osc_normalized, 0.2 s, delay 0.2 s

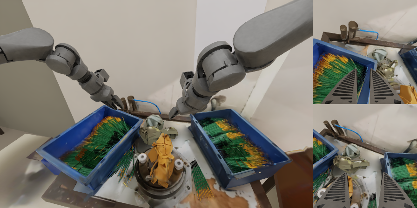R 343 -94 292, 58 3 -82, 20 -98 10, 97. L 458 226 252, 41 -31 -85, -20 -95 25, 35. Base. Camera -116 26 636, 85 -1 -53, 0 -100 2

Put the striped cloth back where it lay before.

[0.000, 0.000, 0.000, 0.000, 0.000, 0.000, -0.65, 0.000, 0.000, 0.000, 0.000, 0.000, 0.000, 0.40, 0.002, 0.000, 0.000]
